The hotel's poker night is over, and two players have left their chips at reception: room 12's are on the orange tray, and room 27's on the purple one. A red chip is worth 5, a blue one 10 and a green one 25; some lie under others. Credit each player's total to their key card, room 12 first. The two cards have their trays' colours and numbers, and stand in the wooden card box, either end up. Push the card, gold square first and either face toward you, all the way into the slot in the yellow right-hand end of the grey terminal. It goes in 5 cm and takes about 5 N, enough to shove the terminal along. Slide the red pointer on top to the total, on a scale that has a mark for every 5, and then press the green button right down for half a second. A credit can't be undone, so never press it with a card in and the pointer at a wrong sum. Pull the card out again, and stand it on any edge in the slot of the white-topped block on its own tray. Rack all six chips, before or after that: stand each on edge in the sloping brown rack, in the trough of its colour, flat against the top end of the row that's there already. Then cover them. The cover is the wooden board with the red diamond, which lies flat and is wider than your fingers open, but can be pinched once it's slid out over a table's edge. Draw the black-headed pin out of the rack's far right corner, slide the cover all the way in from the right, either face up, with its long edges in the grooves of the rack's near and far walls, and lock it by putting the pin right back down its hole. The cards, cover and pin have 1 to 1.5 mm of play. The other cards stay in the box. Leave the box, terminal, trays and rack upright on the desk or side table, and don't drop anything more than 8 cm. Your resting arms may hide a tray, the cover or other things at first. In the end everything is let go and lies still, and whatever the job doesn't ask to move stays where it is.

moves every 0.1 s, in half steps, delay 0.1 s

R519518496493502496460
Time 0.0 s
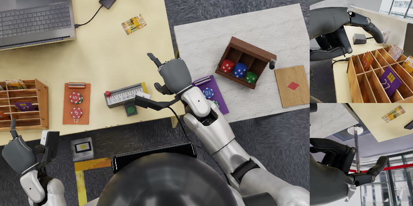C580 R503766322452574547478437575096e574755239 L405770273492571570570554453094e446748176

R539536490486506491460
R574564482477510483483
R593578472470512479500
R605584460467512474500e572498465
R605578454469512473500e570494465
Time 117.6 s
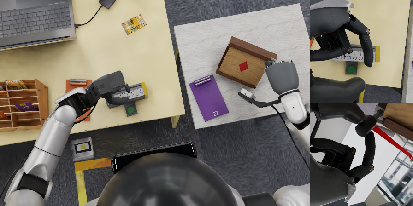C580 R601776329526570566452450572016e632729235 L481766302577551462478465409022e417743229

R504510509
R500500500
R500500500
hold
hold
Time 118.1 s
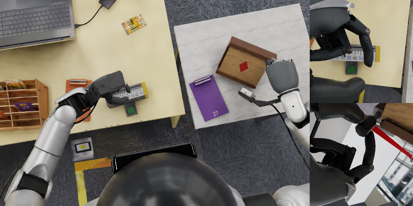C580 R601777330527570566452450572016e631730236 L481766302577551462478465409022e417743229

hold
hold
R501504504
R503508507500498500490
R504510509
R504510509502498502490
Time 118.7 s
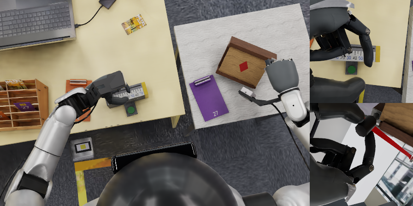C580 R602778331526570566452450572016e630731237 L481766302577551462478465409022e417743229

R504510509
R504510509
R502510509
R500500500
R500500500500500500490
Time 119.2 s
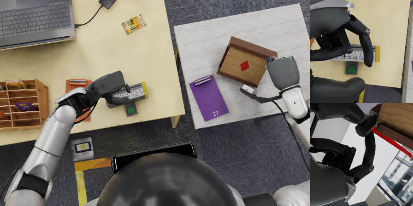C580 R603779333525569568452448571015e628732239 L481766302577551462478465409022e417743229

hold
hold
hold
hold
R500500500500500500522 L473500492503498503496
R500500500500500500522 L446500486509498506500
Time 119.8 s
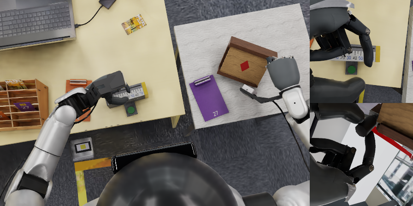C580 R603779333525569568452448571016e628732239 L480766302577552462478466409022e416743228

R500500500500500500516 L402506471513496513500
L372508460516494518500
R491478477 L356514455517494524500
R481456457 L356516455514494530500
R489468467 L356518459513494532500
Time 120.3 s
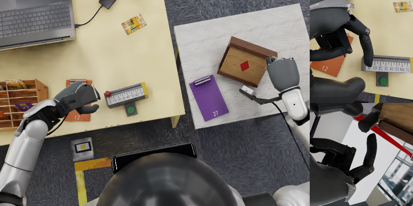C580 R602777331525569568453448571029e630731237 L454766295570566473485476404022e399740216

R499492485 L354518465515496534500
L355522471512496538500
L355520479512494538500e449460454
L357522488512492538500e461464464
L361528489510492537500
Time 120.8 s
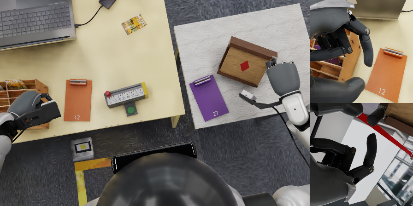C580 R601774328525569568452448571029e633728235 L418769289547587486495487401022e382730204

L360526495508494539500
L357524498508492539500
L358524501506492538500
L361526499504492538500
L391520500503494531500
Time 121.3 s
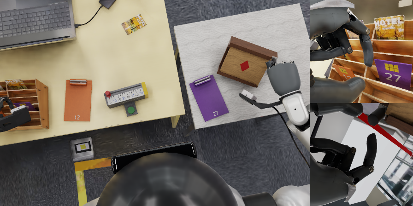C580 R601774328525569568452448571029e633728235 L383777288515599495505494400022e376723201

L420514498503496523500
L461508499502500511500
L487502501
hold
hold
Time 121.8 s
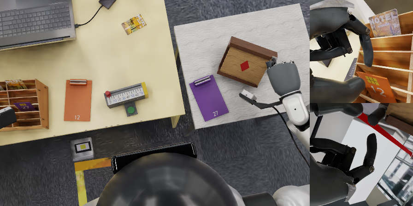C580 R601774328525569568452448571029e633728235 L369779288502600496508496400022e375721203

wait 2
L500516500
L496532501500498498500
L498538500
L502532500
L504518501500500498481
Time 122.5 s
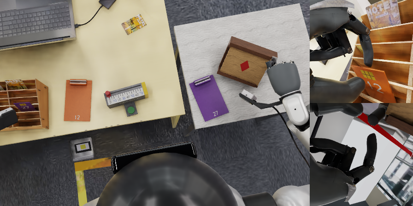C580 R601774328525569568452448571029e633728235 L369785288502600496508496400022e377724204

L503506503500500498481
hold
hold
hold
hold
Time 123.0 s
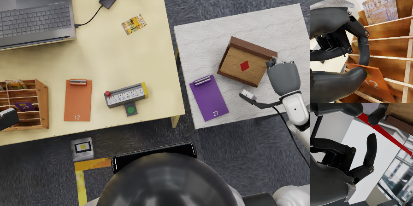C580 R601774328525569568452448571029e632729234 L369786288503600496508496400000e377724205

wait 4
R474518496493502515493 L500486500
R450536493485506531493 L500472500
R407554487476508552500 L496450501
R376560484471508563500 L494436499
R356550484470504567500 L492430498
R352536485473502566500 L493432496
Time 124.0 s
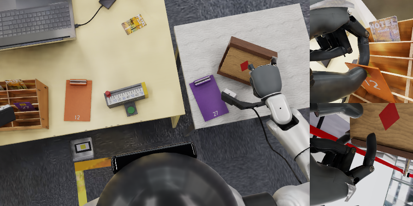C580 R581784325497585553478448583027e622739234 L370776289504600497508497400000e374721202

R349518486476498562500 L539446492502510490500
R347510486474496560500 L584460490505518479500
R347494488477494556500 L620478484505522468500
R347484486479492555500 L633482483508524465500
R350470484479492555500 L640488487509522461500
